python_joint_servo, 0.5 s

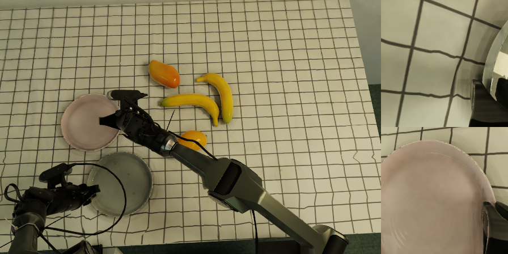R joints 55 153 -144 -15 48 61, 400 218 25, 47 37 -81, 13 -93 -35, 3. L joints 25 71 -18 -35 38 37, 170 301 23, 25 -25 -94, 25 -92 31, 17. Camera 23 19 972, 33 -1 -94, -3 -100 0
right.servo_j([0.960, 2.665, -2.511, -0.255, 0.837, 1.060])
right.gripper.move(0.003)
left.servo_j([0.436, 1.237, -0.306, -0.604, 0.667, 0.652])
left.gripper.move(0.017)

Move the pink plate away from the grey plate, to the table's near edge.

right.servo_j([0.875, 2.337, -2.195, -0.208, 0.888, 0.876])
right.gripper.move(0.000)
left.servo_j([0.362, 1.094, -0.490, -0.433, 0.931, 0.542])
left.gripper.move(0.018)
